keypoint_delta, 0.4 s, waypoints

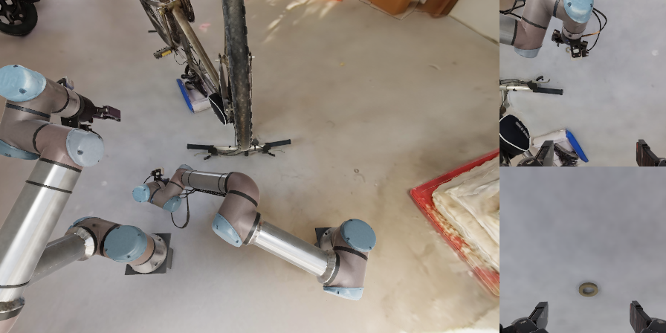R -397 1153 555, 19 80 57, -95 0 31, 87. L -488 604 530, -2 88 47, -100 1 -5, 87. Camera 1198, 1 87 50, 100 -1 0

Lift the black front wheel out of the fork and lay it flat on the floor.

R504358461482507512470490501
